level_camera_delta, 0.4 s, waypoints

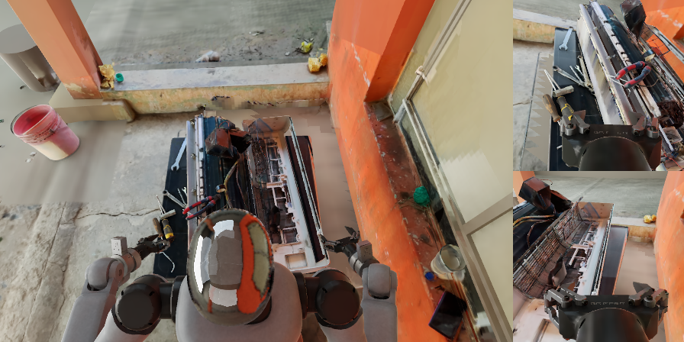R 294 1115 450, -24 58 78, 95 0 30, 102. L -349 1138 435, 35 65 67, 93 -31 -18, 78. Camera 1331, 0 84 54, 100 0 0

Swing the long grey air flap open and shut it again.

L526522502478497475470
